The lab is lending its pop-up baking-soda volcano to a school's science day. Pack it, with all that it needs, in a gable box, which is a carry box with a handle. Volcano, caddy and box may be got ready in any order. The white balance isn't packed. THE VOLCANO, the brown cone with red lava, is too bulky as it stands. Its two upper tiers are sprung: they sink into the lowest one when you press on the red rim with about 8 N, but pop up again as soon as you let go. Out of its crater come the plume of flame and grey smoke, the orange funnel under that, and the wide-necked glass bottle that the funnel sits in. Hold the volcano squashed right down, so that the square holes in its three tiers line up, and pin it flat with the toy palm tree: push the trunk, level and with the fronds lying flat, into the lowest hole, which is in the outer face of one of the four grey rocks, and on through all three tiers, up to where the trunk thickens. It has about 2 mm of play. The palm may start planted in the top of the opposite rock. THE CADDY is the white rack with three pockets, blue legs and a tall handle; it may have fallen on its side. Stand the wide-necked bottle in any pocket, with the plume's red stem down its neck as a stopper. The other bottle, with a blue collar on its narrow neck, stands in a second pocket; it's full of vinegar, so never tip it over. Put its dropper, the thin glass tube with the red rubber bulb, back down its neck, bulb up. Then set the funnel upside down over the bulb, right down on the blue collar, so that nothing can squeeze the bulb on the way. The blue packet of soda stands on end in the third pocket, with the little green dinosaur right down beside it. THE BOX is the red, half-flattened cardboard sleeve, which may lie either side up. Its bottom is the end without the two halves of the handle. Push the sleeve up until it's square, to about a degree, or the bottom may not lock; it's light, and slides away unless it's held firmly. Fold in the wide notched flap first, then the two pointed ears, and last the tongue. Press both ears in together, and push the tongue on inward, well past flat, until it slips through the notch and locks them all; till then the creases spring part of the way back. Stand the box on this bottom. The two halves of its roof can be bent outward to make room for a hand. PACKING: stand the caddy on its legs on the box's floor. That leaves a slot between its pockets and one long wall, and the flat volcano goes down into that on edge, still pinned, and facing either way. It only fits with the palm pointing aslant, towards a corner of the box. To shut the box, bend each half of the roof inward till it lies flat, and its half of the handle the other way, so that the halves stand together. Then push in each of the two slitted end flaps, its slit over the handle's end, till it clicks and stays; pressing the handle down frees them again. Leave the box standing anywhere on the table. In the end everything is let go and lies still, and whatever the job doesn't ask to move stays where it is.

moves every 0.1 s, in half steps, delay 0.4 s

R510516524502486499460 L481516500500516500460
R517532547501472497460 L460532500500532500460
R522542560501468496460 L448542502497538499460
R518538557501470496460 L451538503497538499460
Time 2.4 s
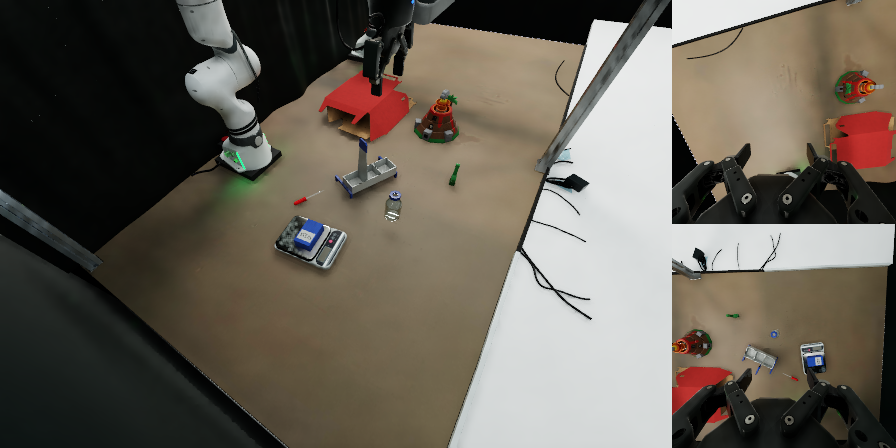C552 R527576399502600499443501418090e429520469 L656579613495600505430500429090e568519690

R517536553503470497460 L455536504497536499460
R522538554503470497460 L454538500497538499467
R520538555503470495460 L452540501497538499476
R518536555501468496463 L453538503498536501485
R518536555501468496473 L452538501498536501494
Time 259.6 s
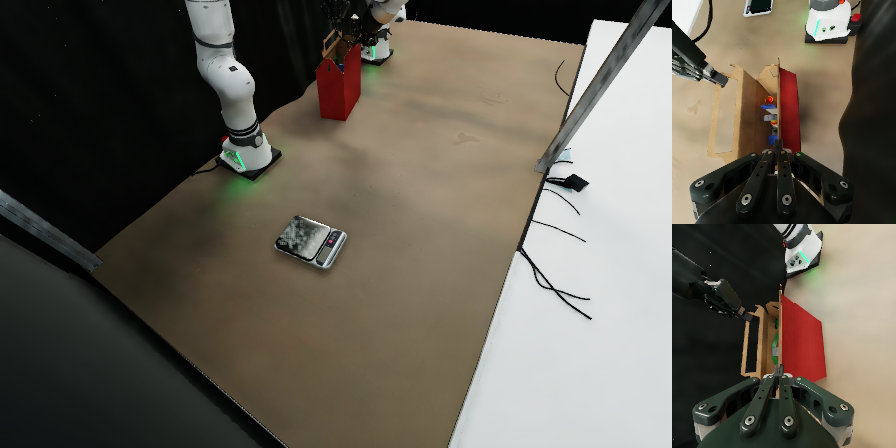C552 R514613561457573552573563473004e437522492 L498614600502593463408516535003e552520726

R462506512493502477496 L508516498498498494497
R464510512491502478496 L510518497498498494497
R464516512491502478496 L508518498498498494497
R468516512491500478496 L508518498498500494497
R473522509496500489496 L506516498
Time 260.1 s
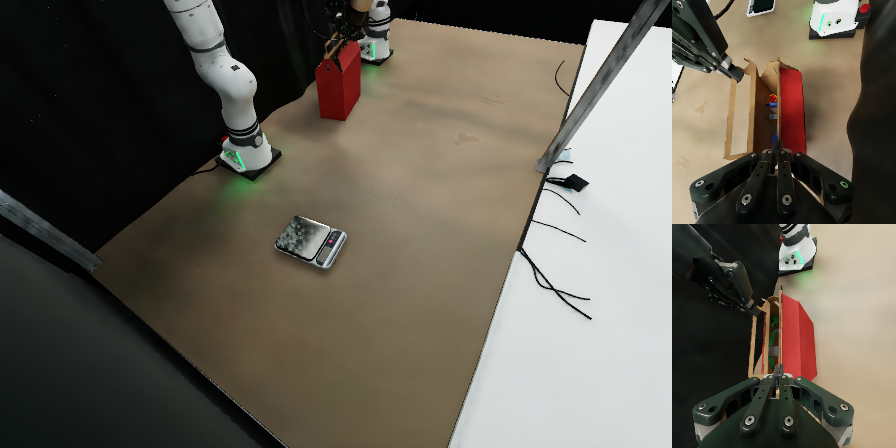C552 R506613563474585546585542468004e421518483 L500617599507592461409522535003e550520726

R478524509 L506518498
R485526507 L506518498
R487524504 L506518498
R490518503 L502512499
R492516502 L500510500
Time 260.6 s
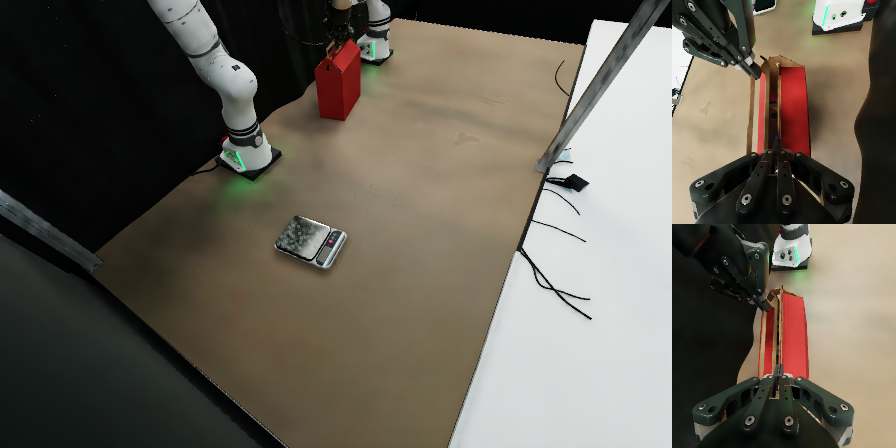C552 R499617566489591540591525466004e412517477 L501620599510591460410526535003e549520724

R494516502 L500510500
R494518502 L500512500
R496518501 L500512500
R496516501 L500510500
R498516501 L500510500
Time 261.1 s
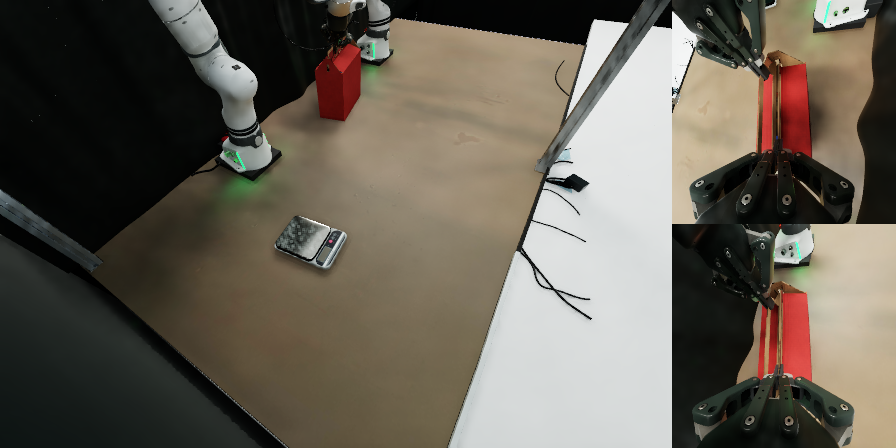C552 R497622567489591540591526466004e412517477 L502623598511591460410526535003e548520723

R498510501 L500508500
R498506501 L500504500
hold
hold
hold
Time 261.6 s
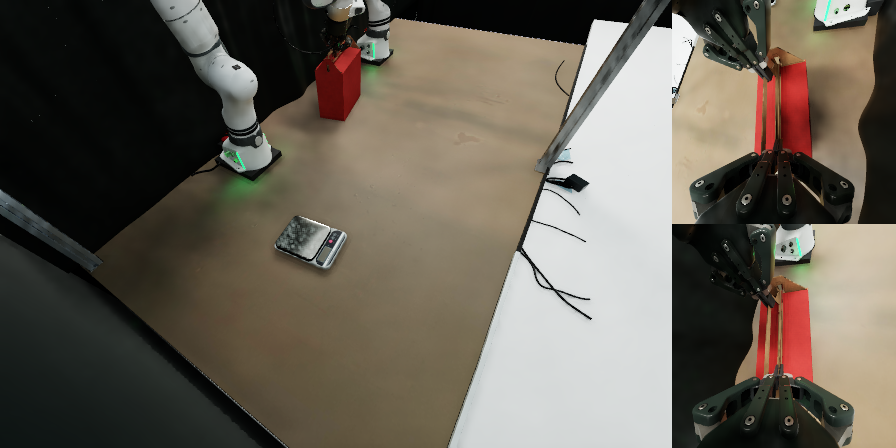C552 R496625567489591540591526466004e413517478 L502625598511591460410526535003e548519722

hold
hold
hold
hold
hold
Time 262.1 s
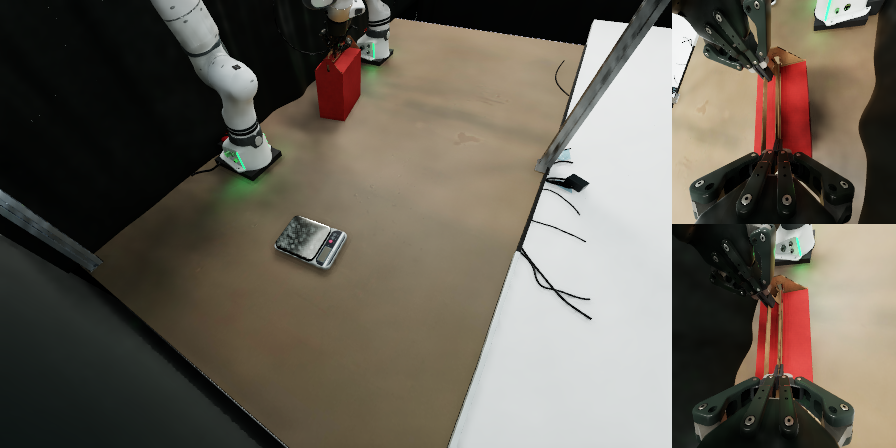C552 R496625567489591540591526466004e413517478 L502625598511591460410526535003e547519722

R498500501500500500514 L500502500500500500515
R498500501500500500514 L500502500500500500515
R500500500500500500514 L500500500500500500514
R504498499 L500498500498500501505
R504498499
hold
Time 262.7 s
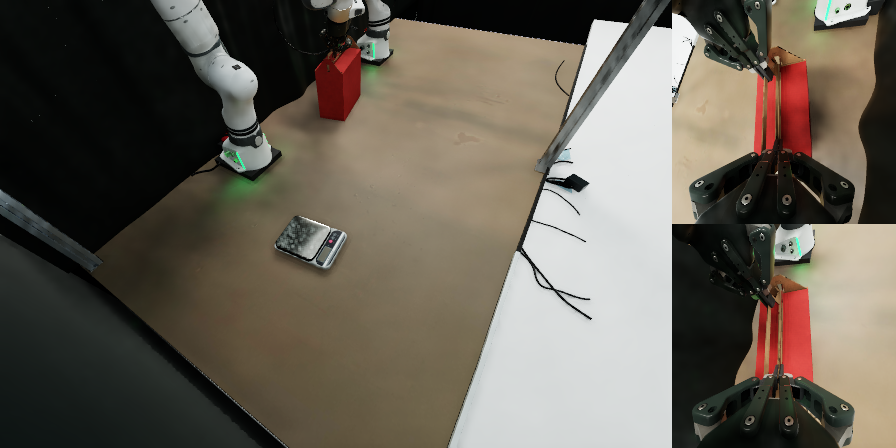C552 R496626567489591540590526466009e414517478 L502625598511591460410526535009e547519722

hold
hold
hold
hold
hold
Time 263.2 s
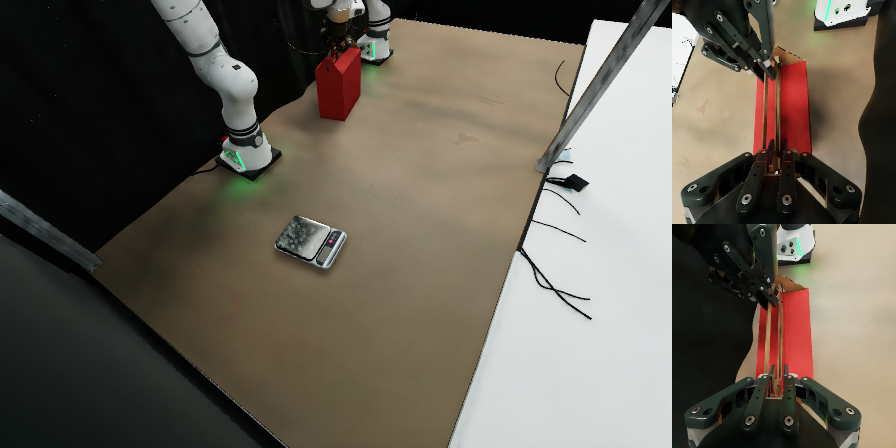C552 R496626567489591541590526466018e413517478 L502625598510591459410526534019e547520723

R501482491 L498482507
R503464484 L497464516
R498456473495500497500 L501456529507500502500
R490464468488500495500 L509464535514498504500
R474482460475498489500 L523480539526498510500
R464488455466496486500 L530488547534498514500
R459492450463498484500 L533490550539498517500
R465492457468498485500 L527488546534498514500
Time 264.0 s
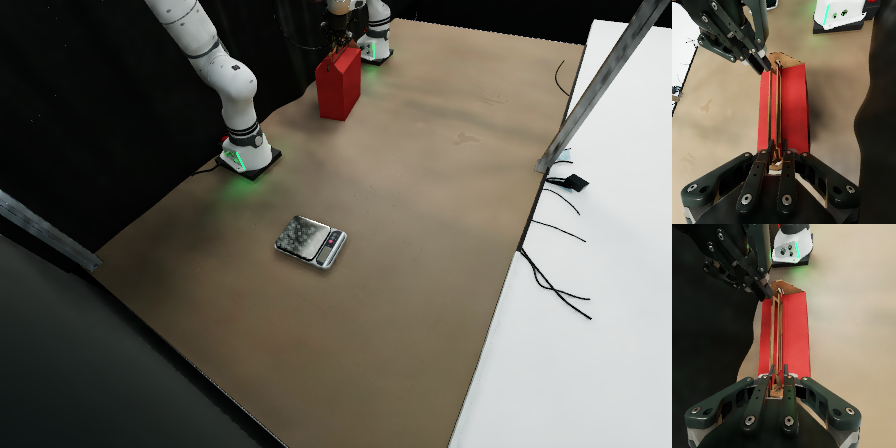C552 R496619563490592538591524466018e409517475 L503619602510592461409525534019e550521728

R482496470480498492500 L514492529522500510500
R488512483490500495500 L508508518510500505500
R493522485493500498500 L505522515508500504500
R493522490495500497500 L504522513508500504500
R496516499 L501516504
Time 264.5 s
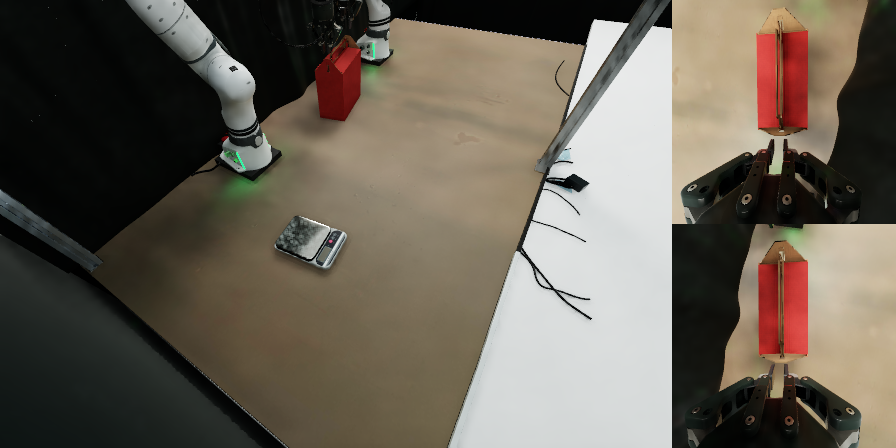C552 R488616552501599511593503465018e399519471 L510616613500599488406504535019e557522729

R501514497 L496514501
R499518498 L496518501
R500514500 L496514501
R501514502 L496514501
R501516502 L496514501
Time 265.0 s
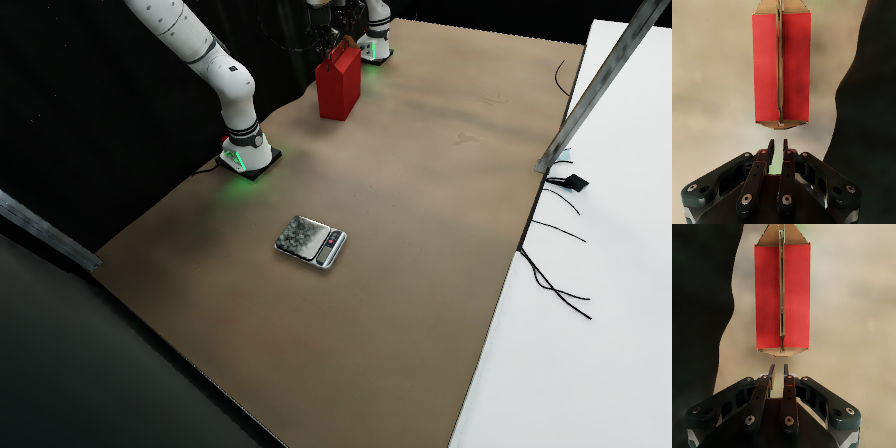C552 R487619550502600506593500464018e397519471 L512619616498600494406501535019e558521729

R501516502 L498514501
R499508503 L496508499
L496502499
hold
hold
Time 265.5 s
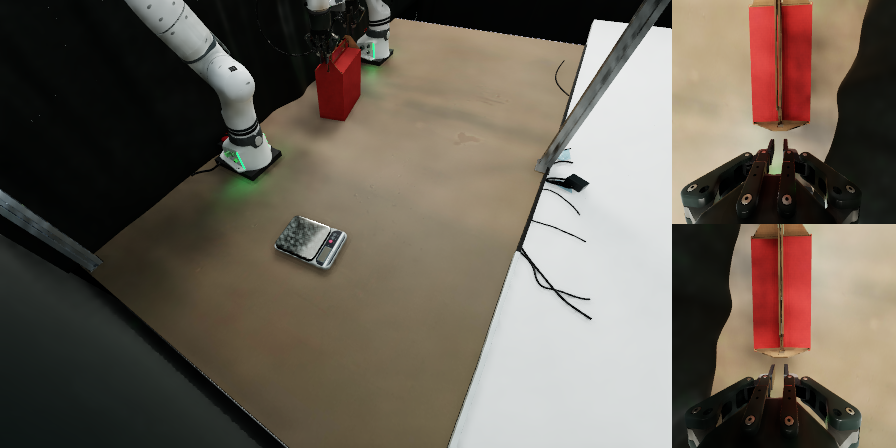C552 R487624549502600506593500464018e398519472 L512623616498600494406500535019e558521728

hold
hold
hold
hold
hold
R503504510 L498504492
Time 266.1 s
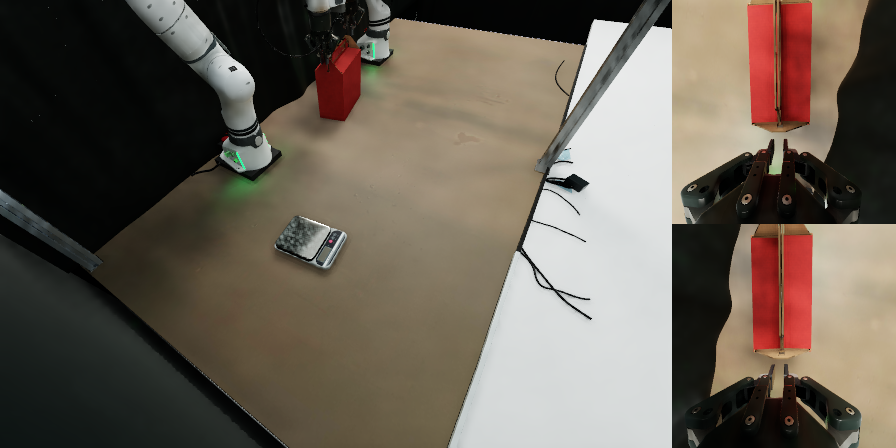C552 R487624549502600506593500464018e398519472 L512624616498600494406500535019e558521727

R507506517 L493508483
R510508524502500499500 L490508476496500501500
R510506526506500498500 L492506475492500502500
R508506525508500498500 L497504478490500501500
R509508520508500498500 L498508480490500501500
R508510518506500498500 L496510482492500502500
R507510515504500499500 L497510484
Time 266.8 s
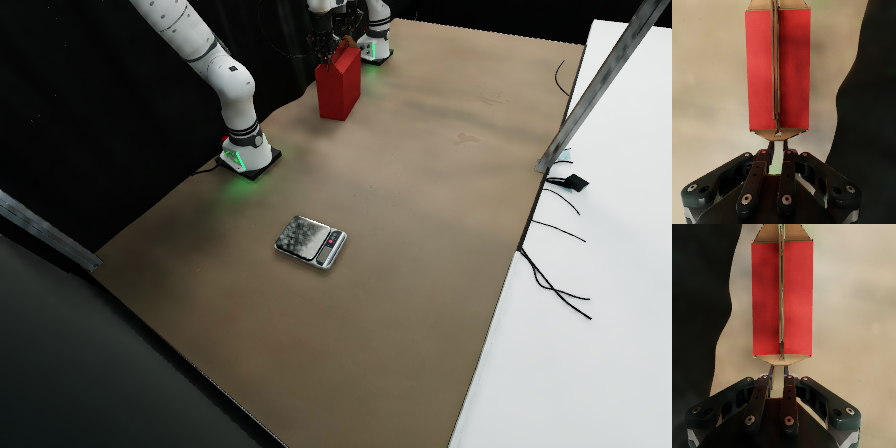C552 R488625552503600507594500465018e400518474 L510625613497600494406499535019e557520724

R504508511504500499500 L498508488498500501500
R506508511 L498506488496500501500
R504506505 L499504492
R503504503
R501504504
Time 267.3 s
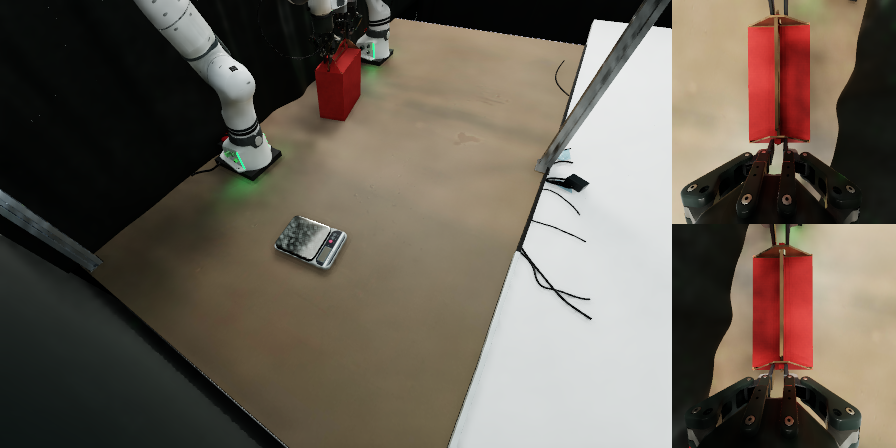C552 R489627557505599513594500465018e402518475 L509627608495599487406500535019e556519722

R501504504
R496490489 L507488515501500497500
R492476475496500501500 L513474527505500496500
R487464466492500502500 L515462535507500496500
R490462468492500502500 L512460530506500498500
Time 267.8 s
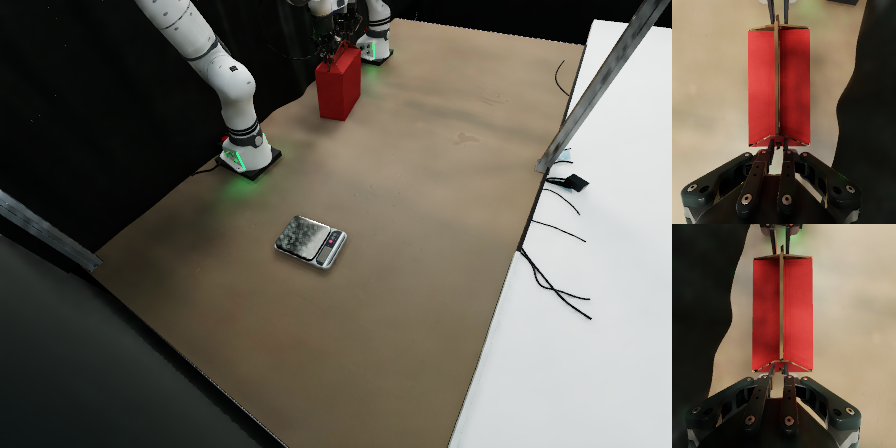C552 R490627558505599514594500465018e402518475 L508627607494599486406499535019e556519722

R496464480 L506462519
R498462488 L504460513
R498464494 L500462506
R501470497 L499470503
R504478499 L498478501
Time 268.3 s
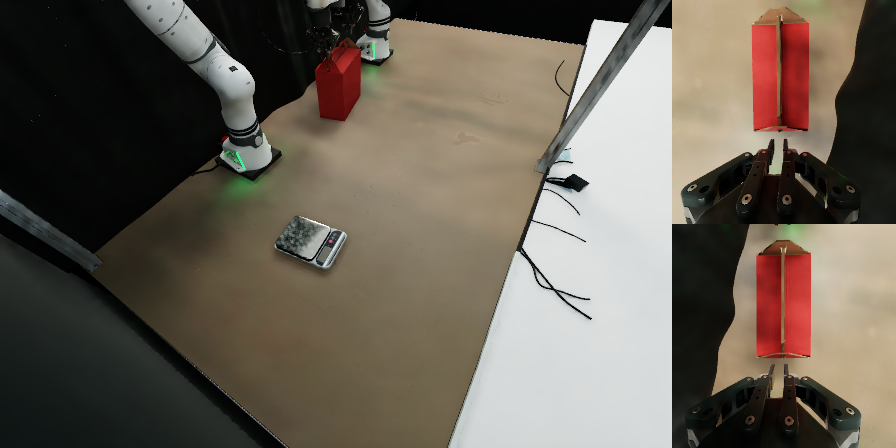C552 R487621553504599511594500465018e397519471 L511621613496599489406500535019e558521728

R504480501 L500480500
R502490499 L501486502
L503494501
hold
hold
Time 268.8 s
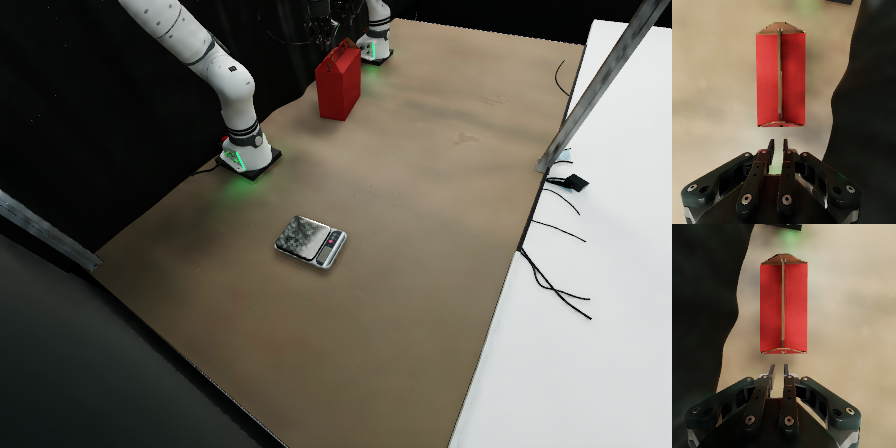C552 R487613552504599511594500465018e395520469 L511613613496599489406500535019e559522731

hold
hold
hold
hold
hold
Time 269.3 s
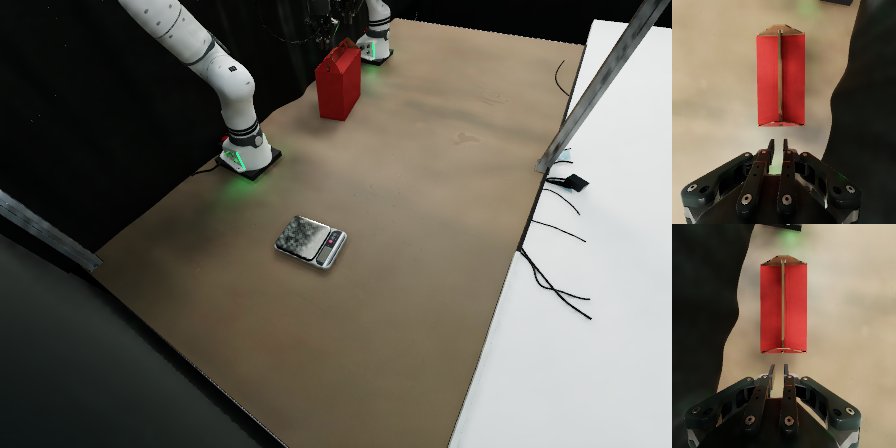C552 R487612552504599511594500465018e395520469 L511612613496599490406500535019e559522731

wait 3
R509476482498500501540 L519476500502500499540
R518452465498500501540 L538452500502500499540
R521436455500500500540 L550436499500500500540
R518442457500498500540 L548442499500500500540
R514456464500498500540 L540456500500500500540
R515458468501500502531 L537458497502500499533
R510470478501500502521 L525470498499500498524
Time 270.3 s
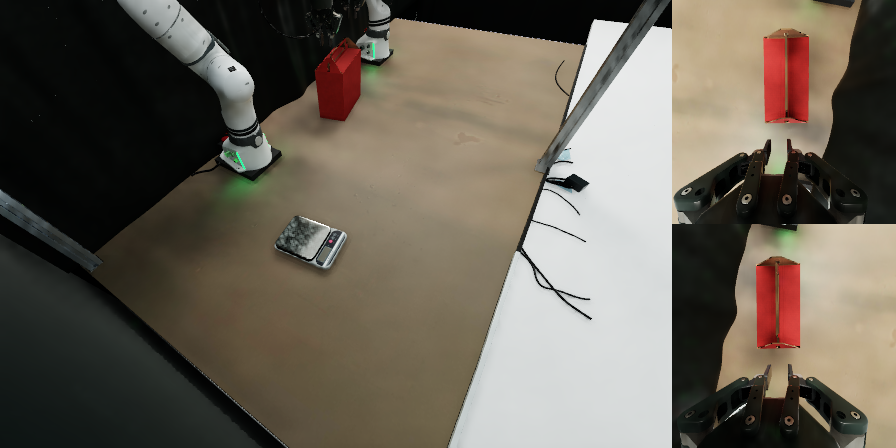C552 R490606547504599509593500464035e394520469 L516605613496599490406500535034e561523733

R506480486500498500512 L515480500499500498516
R501494496 L504494501500500500507
hold
hold
hold
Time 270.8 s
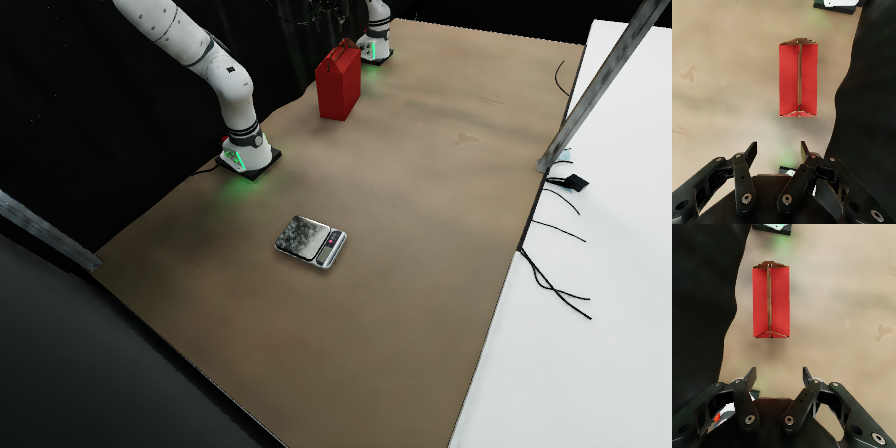C552 R494595540504599509593500464078e392521467 L525595613496599490406500535073e562525737

hold
hold
hold
hold
hold
hold
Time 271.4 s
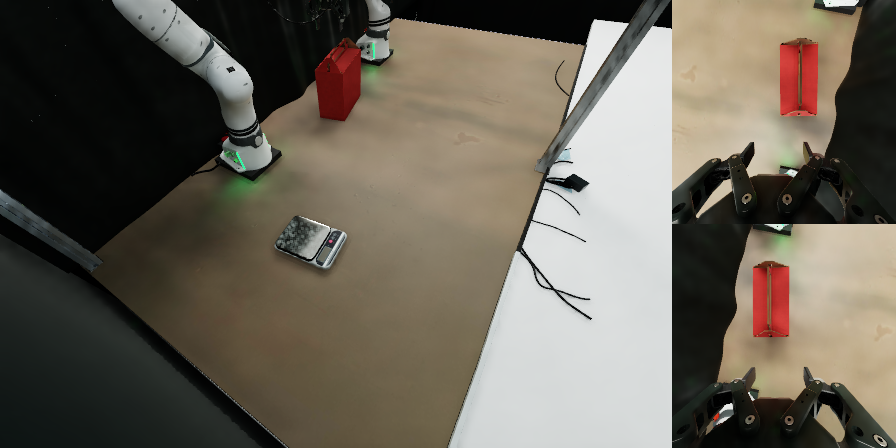C552 R494594539504599509594500465081e391521467 L525594613496599490406500535080e562525737

hold
hold
hold
hold
hold
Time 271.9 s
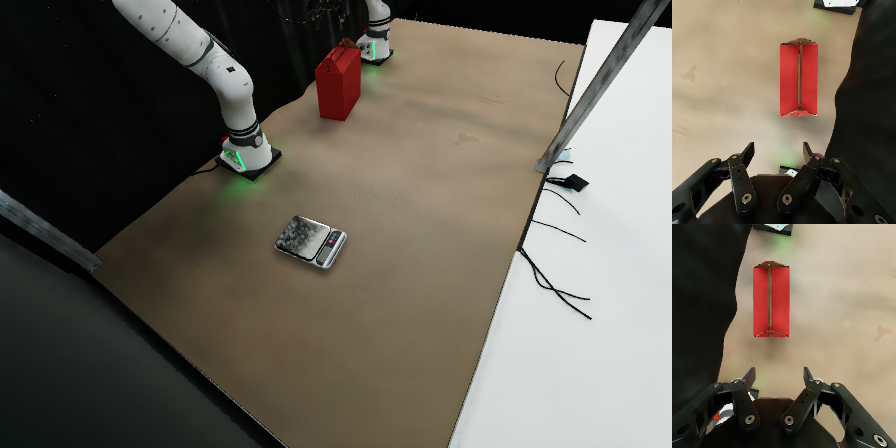C552 R494594539504599509594500465081e391521467 L525594613496599490406500535080e562525737

hold
hold
hold
hold
hold
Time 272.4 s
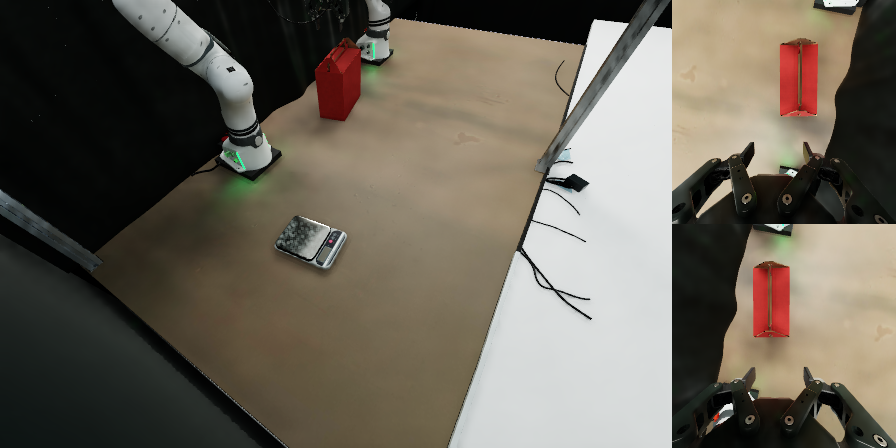C552 R494594539504599510594500465081e391521467 L525594613496599490406500535080e562525737

done
